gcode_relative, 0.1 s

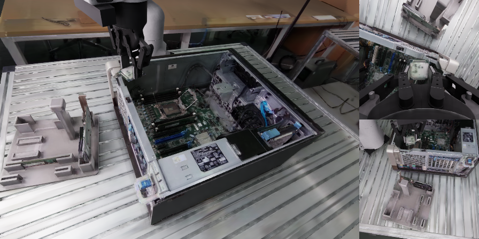R 301 47 220, -1 0 -100, -56 -83 1, 40. Camera 669 199 492, -66 -1 -75, -19 97 15

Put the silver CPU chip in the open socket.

G91 G1 X-8.3 Y10.1 Z-5.0 A0.0 B-0.1 C-1.7 S29.5
